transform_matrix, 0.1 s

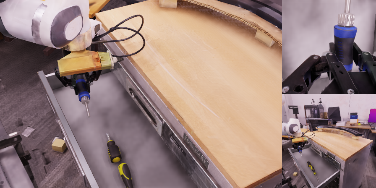R 434 237 -126, -1 2 -100, -97 23 1, 33. Camera 189 -477 539, 39 62 -68, 85 -53 0
matrix: -0.230 -0.973 -0.010 0.434 -0.973 0.230 0.017 0.237 -0.014 0.013 -1.000 -0.126; gripper: 0.033

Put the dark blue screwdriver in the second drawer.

matrix: -0.255 -0.967 -0.003 0.447 -0.967 0.255 -0.002 0.242 0.003 0.003 -1.000 -0.162; gripper: 0.000
